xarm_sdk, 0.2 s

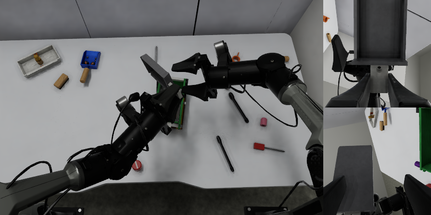R 355 -50 250, 18 91 -37, -25 -33 -91, 81. L 287 -28 300, 77 -64 4, 23 33 92, 24. Camera 9 2 853, 40 0 -92, -1 -100 -1
right.set_servo_cartesian([355.0, -50.3, 249.6, -112.3, 9.6, -15.1])
right.set_gripper_position(689)
left.set_servo_cartesian([287.1, -28.2, 299.7, 87.7, 23.5, 49.6])
left.set_gripper_position(204)

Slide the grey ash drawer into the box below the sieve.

right.set_servo_cartesian([354.9, -50.3, 249.5, -112.2, 9.6, -15.1])
right.set_gripper_position(693)
left.set_servo_cartesian([260.0, -12.2, 354.8, 88.7, 23.0, 48.6])
left.set_gripper_position(0)
